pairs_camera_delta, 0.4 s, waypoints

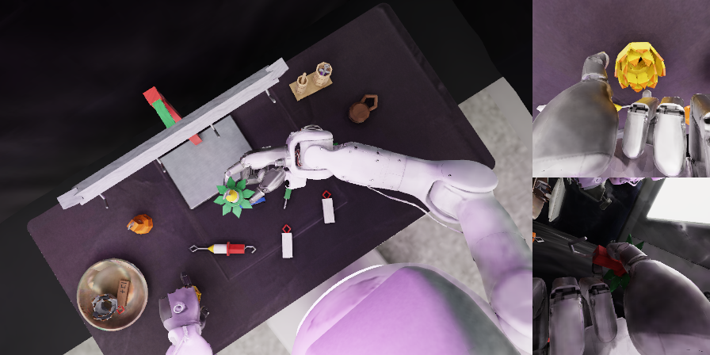R -68 47 842, -53 84 -6, 83 51 -24, 14, tips -47 -82 192, -45 -105 193, -27 -77 97, -7 -80 91, 11 -88 81. L -195 309 973, -14 18 97, -59 -81 6, 79, tips -59 51 196, -60 143 197, -27 77 97, -6 80 92, 12 87 83. Camera 1045, 0 -8 -100

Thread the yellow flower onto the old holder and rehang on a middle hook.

R: position x=+0 y=+0 z=+0 rotation rx=-0.1 ry=-0.1 rz=+0.1 grip=-14 thumb thumb_x=+0 thumb_y=+0 thumb_z=+0 | L: position x=-5 y=+4 z=+4 rotation rx=+0.0 ry=-0.5 rz=-0.4 grip=+3 thumb thumb_x=+0 thumb_y=+1 thumb_z=+0 index index_x=+0 index_y=-1 index_z=+0
